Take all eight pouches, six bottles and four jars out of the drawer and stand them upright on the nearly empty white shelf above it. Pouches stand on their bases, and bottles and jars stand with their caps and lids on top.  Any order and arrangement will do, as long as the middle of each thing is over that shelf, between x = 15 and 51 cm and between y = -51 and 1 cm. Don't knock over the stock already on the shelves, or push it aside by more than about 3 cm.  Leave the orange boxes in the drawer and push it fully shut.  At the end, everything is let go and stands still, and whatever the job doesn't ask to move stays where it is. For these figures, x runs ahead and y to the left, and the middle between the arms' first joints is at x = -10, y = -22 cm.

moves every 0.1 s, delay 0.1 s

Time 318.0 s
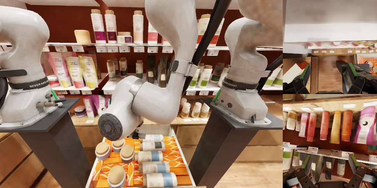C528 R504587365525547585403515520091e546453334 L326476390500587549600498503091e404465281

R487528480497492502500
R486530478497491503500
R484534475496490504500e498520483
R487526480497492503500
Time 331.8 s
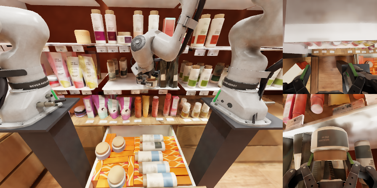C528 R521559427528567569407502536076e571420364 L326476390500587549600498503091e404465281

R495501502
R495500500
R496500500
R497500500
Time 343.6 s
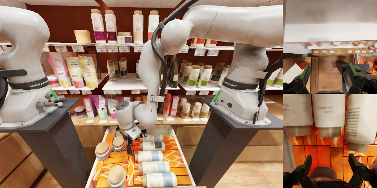C528 R486658356510600501504501400091e537498379 L326476390500587549600498503091e404465281

R525503501
R532502501
R536500502
R538497502
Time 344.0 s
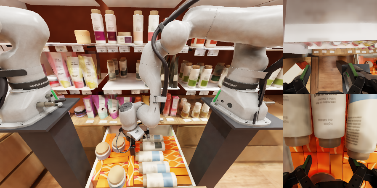C528 R492661356509600500505500400091e537498379 L326476390500587549600498503091e404465281

R539494503
R538491503
R528488503
R527487504
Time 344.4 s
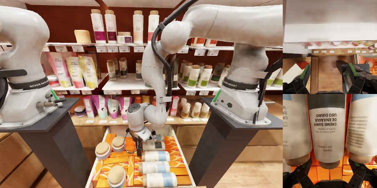C528 R501662356509600500505499400091e537497378 L326476390500587549600498503091e404465281

R526488505
R527488505
R523489505
R522490504
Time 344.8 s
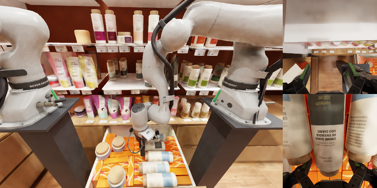C528 R506662356509600500505499400091e536495376 L326476390500587549600498503091e404465281

R520490504
R519490504
R520490504
R520490505
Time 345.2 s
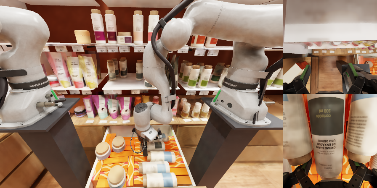C528 R509662356509600500505499400091e536495375 L326476390500587549600498503091e404465281

R520489505
R517489505
R514489504
R511489504
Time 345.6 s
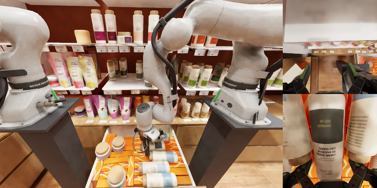C528 R512662356509600500505500400091e535494373 L326476390500587549600498503091e404465281

R509489504
R509489504
R509489504
R508490503
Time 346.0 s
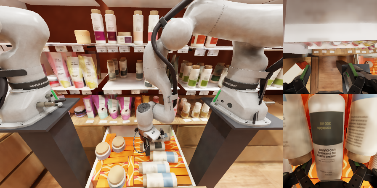C528 R513661356509600500504500400091e535493373 L326476390500587549600498503091e404465281

R506492502
R503495501
hold
hold
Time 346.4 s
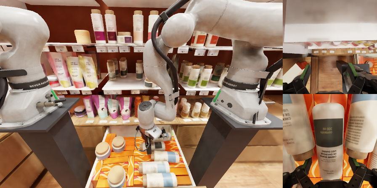C528 R514658357509600501503501400091e535491371 L326476390500587549600498503091e404465281

R499503500
R499503499
R499503499
R499503499
R499503499
R499503499
R499503499
R499503499
R499503499
R499503499
R499503499
R499503499
R499503500
R499503500
R499503500
R499502500499500500460
R499501500499500500460
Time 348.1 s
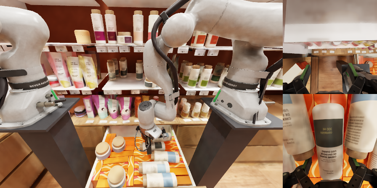C528 R514659357509600501503501400091e535491372 L326476390500587549600498503091e404465281

R499500500499500500460
R498499499499499500460
R498499499500499501460
R498499499500499500460
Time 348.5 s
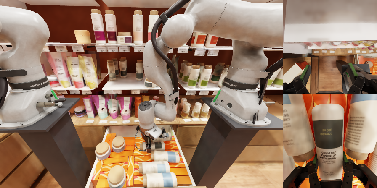C528 R515659357509600500502500400057e535491372 L326476390500587549600498503091e404465281

R498499499500499500460
R498499499500499500460
R498499499
R498499499
R498499500
R498499500
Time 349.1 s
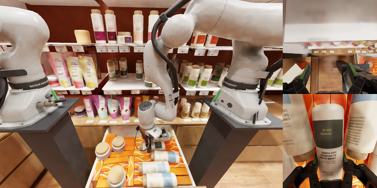C528 R514659357509600500503500400057e535491372 L326476390500587549600498503091e404465281

R497484500
R497469501
R488452508503502502490
R479435514505504503490
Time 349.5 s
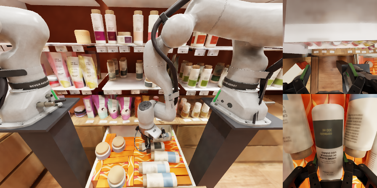C528 R512657356508600499503499400057e535488372 L326476390500587549600498503091e404465281

R474424520511510506490
R473418525515515508490
R476421526519519509490
R478424522521520510490
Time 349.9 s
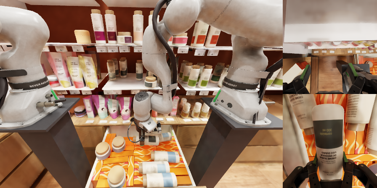C528 R501641362500600508493508401057e536476366 L326476390500587549600498503091e404465281

R479429517520520512490
R480432517520521512490
R480434520520522513490
R480435522519523513490
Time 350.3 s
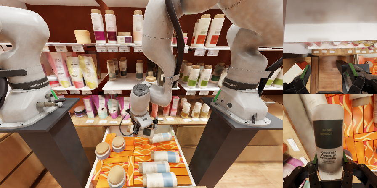C528 R492626366492596528476525406057e539463348 L326476390500587549600498503091e404465281

R480435522519523514490
R480435521519523514490
R481435520518524514490
R482436518518524515490
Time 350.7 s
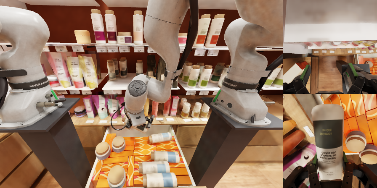C528 R484612372487587548455538419057e544456336 L326476390500587549600498503091e404465281

R482436517518523515490
R481437517518522516490
R479438516518522516490
R478439515518522517490
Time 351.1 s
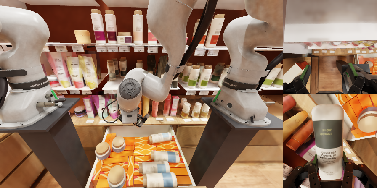C528 R479598377488575565436544437057e548452329 L326476390500587549600498503091e404465281

R477440515518522517490
R477440514517522517490
R477441513518522517490
R477443513518521517490
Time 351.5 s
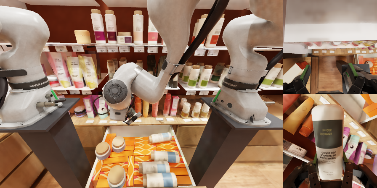C528 R472583381493561579420544459057e551452324 L326476390500587549600498503091e404465281

R477446513519521517490
R477449513519521517490
R476451513520520517490
R476452512520520517490
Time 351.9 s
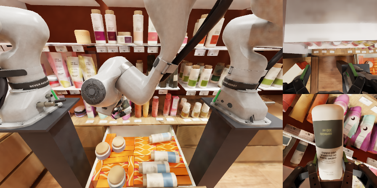C528 R467569386502546589409538483057e550455322 L326476390500587549600498503091e404465281

R475452510521520517490
R475451509521520518490
R475451508521519518490
R474452507521519518490
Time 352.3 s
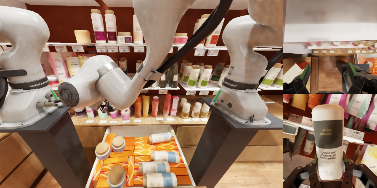C528 R462557390515530594404527506057e547465321 L326476390500587549600498503091e404465281

R476453510521519517490
R476455513520520517490
R481467515516515514490
R486479513512510512490
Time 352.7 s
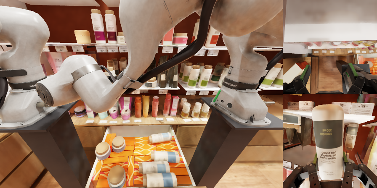C528 R457545395530515594405513528057e543477324 L326476390500587549600498503091e404465281

R491488509508506509490
R496489504507505508490
R498487501506504507490
R498485500506504507490
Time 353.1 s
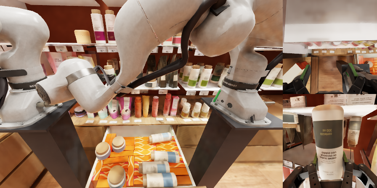C528 R456546400533511594406507533057e539485329 L326476390500587549600498503091e404465281

R499485501505504507490
R499485501505504506490
R498486500504503506490
R498487497504502505490
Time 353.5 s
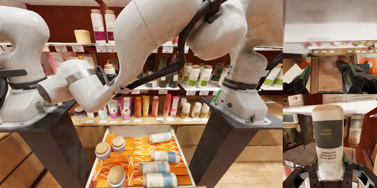C528 R456545402535510593406505535057e539486330 L326476390500587549600498503091e404465281

R498487495503501505490
R499487494503501505490
R499487493503501505490
R499488494503501504490
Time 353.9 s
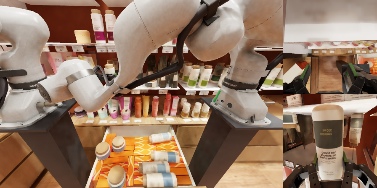C528 R455544402536510593407502535057e539487331 L326476390500587549600498503091e404465281

R499491495502501502490
R500496497
hold
R500502502
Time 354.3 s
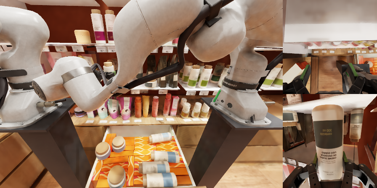C528 R455541400536509593407500536057e539487330 L326476390500587549600498503091e404465281

R501501502
hold
hold
hold
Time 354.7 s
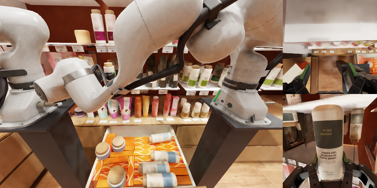C528 R455542400536508593407500536057e539488330 L326476390500587549600498503091e404465281

hold
R505502514
R510504528
R511504531
R515504539
R518501542
R520498544
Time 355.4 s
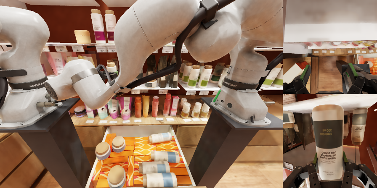C528 R458544411537507593407499537057e539486331 L326476390500587549600498503091e404465281

R517496532
R518496533
R518496534498497499490
R519497540499497499490
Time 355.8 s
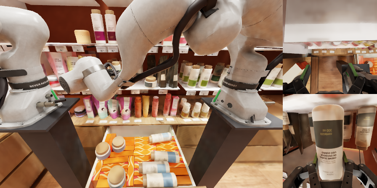C528 R462543421538508592408499539057e538482332 L326476390500587549600498503091e404465281

R516498531499497499490
R517498533498497499490
R517498535498497499490
R519498539498497499490
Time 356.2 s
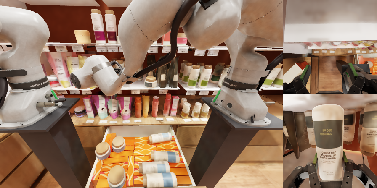C528 R466543432538507592408499539057e538479334 L326476390500587549600498503091e404465281

R516498530498497499490
R517499532498497499490
R517499533498496499490
R518499538498496499490
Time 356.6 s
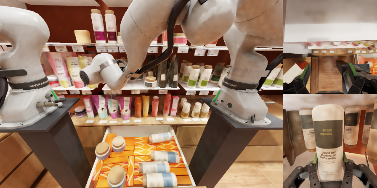C528 R471543443539507592408499539057e538476337 L326476390500587549600498503091e404465281

R515500529498497499490
R516501528497497500490
R514501524497497500490
R513501523498496500490
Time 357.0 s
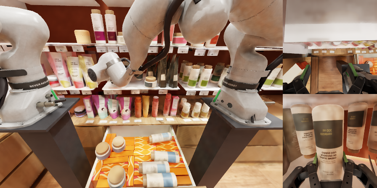C528 R475543453539507592408499539057e537475340 L326476390500587549600498503091e404465281

R512501521498497499490
R511501518498497499490
R509504513497497499490
R506507508497496499490
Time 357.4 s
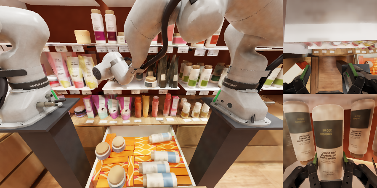C528 R477543460539507592408499539057e537475342 L326476390500587549600498503091e404465281

R505509505497496499490
R505509504498496499490
R505510503498496499490
R504511504498496499490
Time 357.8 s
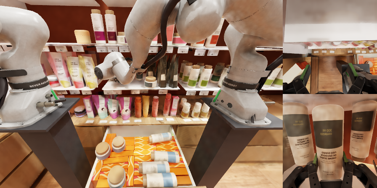C528 R478544461539508592408499539057e536475343 L326476390500587549600498503091e404465281

R503511503499497499490
R503509502499497499490
R502508501499496499490
R501507501499496499490
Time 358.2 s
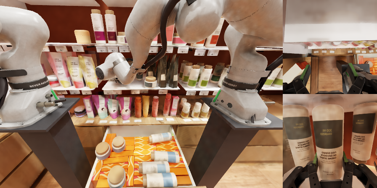C528 R479545462539508592408498539057e536475343 L326476390500587549600498503091e404465281

R500506500499496498490
R501506500499496498490
R502506500499497499490
R502504499
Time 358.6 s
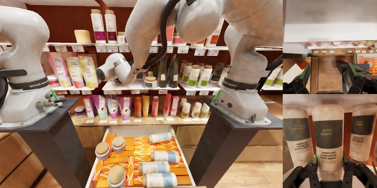C528 R479547462536507593407500536057e536475343 L326476390500587549600498503091e404465281

R502500499
R501498499
R501497498
R501498498
